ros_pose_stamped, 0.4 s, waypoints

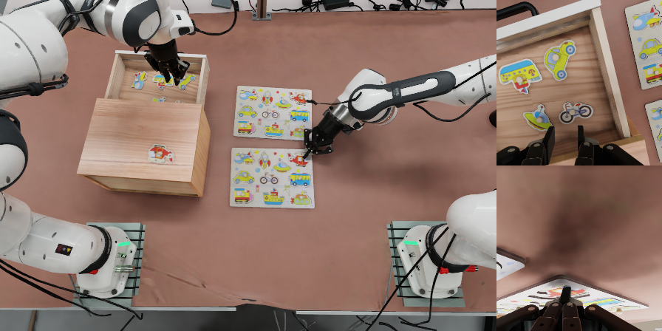R 323 -153 17, -54 54 -64, -71 -70 1, 0. L 498 291 245, -12 5 -99, -36 -93 -1, 30. Camera -52 39 1041, 31 2 -95, 0 -100 -2
right_pose: {position: {x: 0.3228, y: -0.1528, z: 0.0172}, orientation: {x: -0.836, y: 0.351, z: 0.390, w: 0.160}}
right_gripper: {position: 0.0000}
left_pose: {position: {x: 0.4980, y: 0.2911, z: 0.2446}, orientation: {x: -0.981, y: 0.184, z: 0.062, w: 0.016}}
left_gripper: {position: 0.0298}

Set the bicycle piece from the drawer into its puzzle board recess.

right_pose: {position: {x: 0.3276, y: -0.1448, z: -0.0031}, orientation: {x: -0.835, y: 0.353, z: 0.390, w: 0.163}}
left_pose: {position: {x: 0.4964, y: 0.2970, z: 0.1911}, orientation: {x: -0.978, y: 0.201, z: 0.061, w: 0.009}}
left_gripper: {position: 0.0293}
